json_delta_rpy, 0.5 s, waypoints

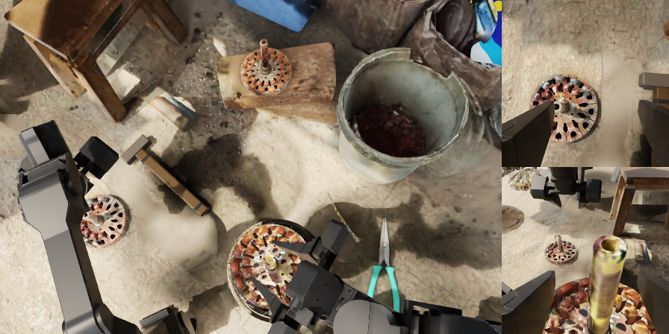R 123 108 365, 47 80 -38, 86 -51 1, 55. L 282 489 218, 28 39 -88, 81 -59 -1, 56. Camera 75 86 980, 30 8 -95, 2 -100 -8

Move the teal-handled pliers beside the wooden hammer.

{"right": {"position": {"x": -16.1, "y": -30.4, "z": 31.3}, "rotation": {"roll": -5.6, "pitch": 3.1, "yaw": -0.8}, "grip": 0.84}, "left": {"position": {"x": -0.3, "y": 0.7, "z": 0.3}, "rotation": {"roll": 0.1, "pitch": 0.0, "yaw": -0.2}}}
